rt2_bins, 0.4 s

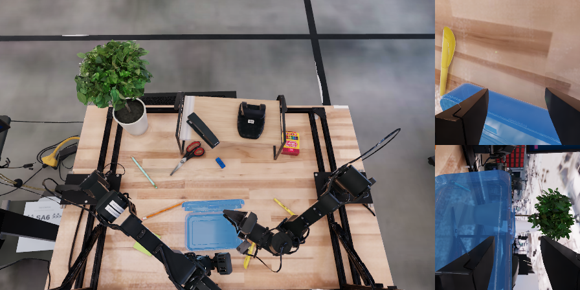R -132 -27 181, 53 85 -2, 1 1 100, 36. L -259 13 45, 23 -45 -86, -2 89 -46, 45. Camera -291 14 1051, 42 -1 -91, -1 -100 1

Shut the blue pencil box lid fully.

0 130 131 133 115 185 119 139 128 128 128 128 128 128 111
